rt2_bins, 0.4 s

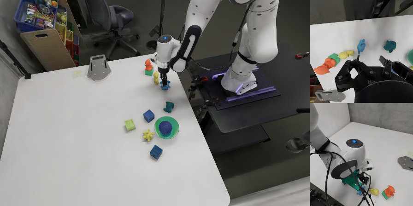R 422 -160 131, -2 1 -100, 12 99 0, 78. Camera 679 550 1040, -15 -52 -84, -96 27 0

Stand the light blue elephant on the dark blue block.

0 117 119 129 128 127 109 27
